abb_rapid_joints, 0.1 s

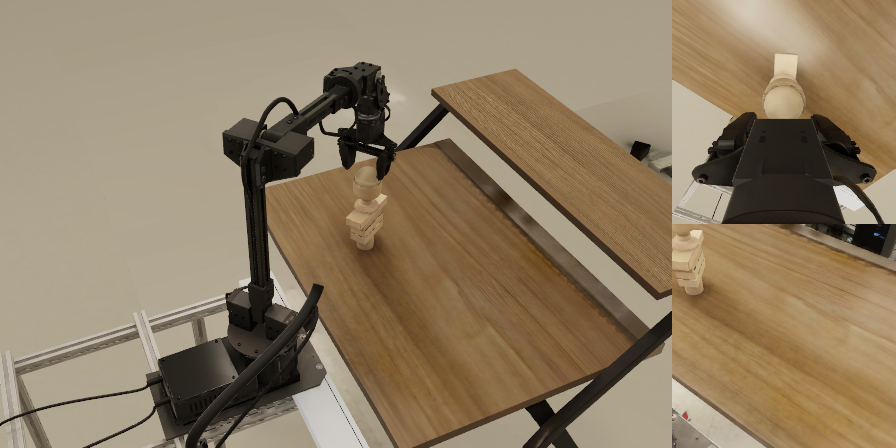R joints 36 2 4 0 85 0, 252 171 176, -1 -2 -100, 57 -82 1, 49. Camera -220 -685 869, 34 69 -64, 90 -44 0
MoveAbsJ [36.1,1.9,3.5,0.0,85.1,-0.1], vmax, fine, tool0;
g_MoveTo 49.0;

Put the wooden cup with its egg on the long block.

MoveAbsJ [35.8,-1.4,2.2,0.1,87.9,-0.4], vmax, fine, tool0;
g_MoveTo 50.0;
